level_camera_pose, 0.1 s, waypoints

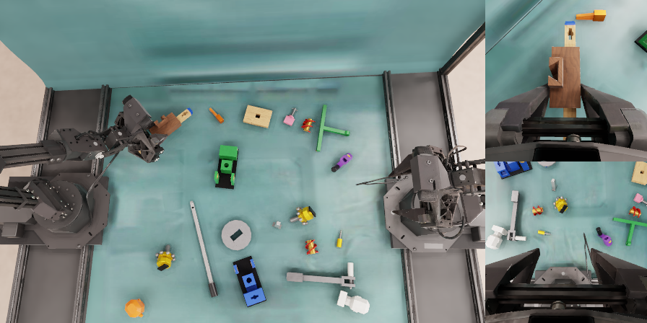R 304 772 158, -54 84 1, 2 0 100, 70. L -243 983 379, 54 71 46, 66 -1 -75, 38. Camera 1039, -1 96 28, 100 1 0
R576693290446584501502500600070 L439746345554571546566499425038

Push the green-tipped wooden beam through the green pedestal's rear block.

R576693289446584501502500600070 L440745345554571546566499425016
